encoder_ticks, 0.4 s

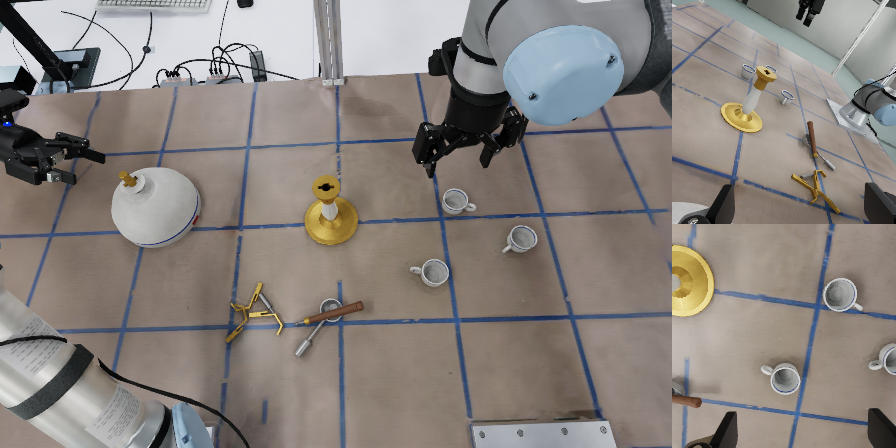R joints 94 -84 87 -87 -90 -5, 501 -212 292, -12 -1 -99, 15 -99 -1, 88. L joints -52 -132 -58 -148 55 134, 576 452 241, -25 -92 -30, -86 7 51, 88. Camera 170 -36 814, 42 4 -91, -3 -100 -5
3115,1097,3033,1060,1022,1993,88,1455,543,1388,369,2676,3578,88

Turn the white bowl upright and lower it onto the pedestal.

3115,1097,3033,1060,1022,1993,88,1537,372,1406,295,2553,4048,88
